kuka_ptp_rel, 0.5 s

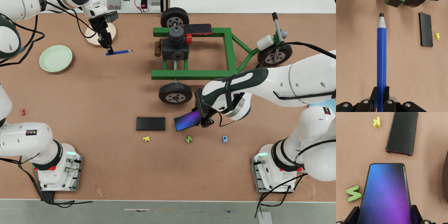R joints 80 -2 -16 -157 87 163 -120, 185 -143 96, -10 48 -87, 98 20 -1, 77. L joints 7 33 -27 -91 -10 95 72, 514 292 188, -53 -26 -81, -84 5 54, 12. Camera -171 -11 1026, 38 0 -92, 1 -100 0

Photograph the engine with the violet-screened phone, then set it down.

R: PTP_REL {A1 -1.18, A2 8.86, A3 -0.48, A4 2.86, A5 14.47, A6 -3.62, A7 -15.35}
R: GRIP(60.3)
L: PTP_REL {A1 0.01, A2 -0.02, A3 0.00, A4 -0.05, A5 0.00, A6 0.01, A7 0.01}
L: GRIP(0.2)
